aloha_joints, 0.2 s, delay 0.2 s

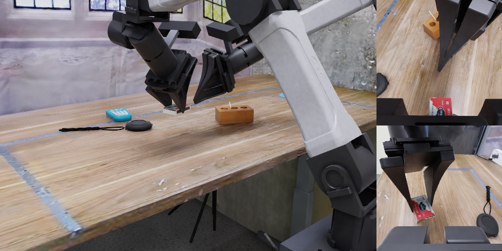R joints 29 131 103 -3 -45 -29, 476 125 102, 20 91 -37, 98 -18 10, 0. L joints 6 125 112 -68 43 78, 455 212 103, 18 -67 -72, -97 -26 -1, 35. Camera -214 717 321, 74 -60 -30, -63 -78 0
[0.102, 2.178, 1.949, -1.188, 0.752, 1.359, 0.47, 0.498, 2.288, 1.792, -0.054, -0.781, -0.514, 0.00]

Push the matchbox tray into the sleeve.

[0.155, 2.338, 2.059, -1.144, 0.768, 1.312, 0.41, 0.394, 2.286, 1.790, 0.011, -0.783, -0.513, 0.00]
